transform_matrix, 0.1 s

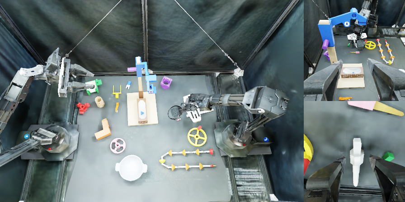R 143 -262 29, 6 -18 -98, 97 25 2, 40. L 148 216 394, 5 -96 -27, -100 -6 3, 42. Camera -251 -6 1043, 43 -2 -90, -2 -100 2
right matrix: -0.242 0.968 0.064 0.143 0.951 0.250 -0.185 -0.262 -0.195 0.016 -0.981 0.029; gripper: 0.040
left matrix: 0.043 -0.998 0.048 0.148 -0.266 -0.057 -0.962 0.216 0.963 0.029 -0.268 0.394; gripper: 0.042

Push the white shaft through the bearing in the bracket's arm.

right matrix: -0.235 0.970 0.058 0.144 0.950 0.242 -0.197 -0.266 -0.205 0.009 -0.979 0.018
left matrix: 0.043 -0.998 0.047 0.148 -0.268 -0.057 -0.962 0.216 0.963 0.029 -0.269 0.394; gripper: 0.043
